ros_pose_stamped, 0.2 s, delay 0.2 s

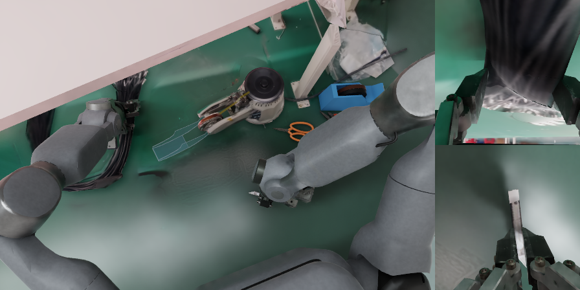R 239 -130 43, 0 0 -100, -80 60 0, 9. L 685 176 26, 53 -18 -83, 33 94 0, 56. Camera 167 44 1063, 25 -9 -96, -34 -94 0
right_pose: {position: {x: 0.2387, y: -0.1301, z: 0.0431}, orientation: {x: -0.447, y: 0.895, z: 0.001, w: 0.001}}
right_gripper: {position: 0.0092}
left_pose: {position: {x: 0.6848, y: 0.1755, z: 0.0263}, orientation: {x: 0.160, y: 0.943, z: -0.047, w: 0.288}}
left_gripper: {position: 0.0562}

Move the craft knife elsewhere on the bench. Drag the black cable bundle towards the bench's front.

right_pose: {position: {x: 0.2397, y: -0.1755, z: 0.0816}, orientation: {x: -0.298, y: 0.955, z: 0.004, w: 0.011}}
right_gripper: {position: 0.0000}
left_pose: {position: {x: 0.6365, y: 0.2123, z: 0.0304}, orientation: {x: 0.169, y: 0.942, z: -0.049, w: 0.284}}
left_gripper: {position: 0.0155}
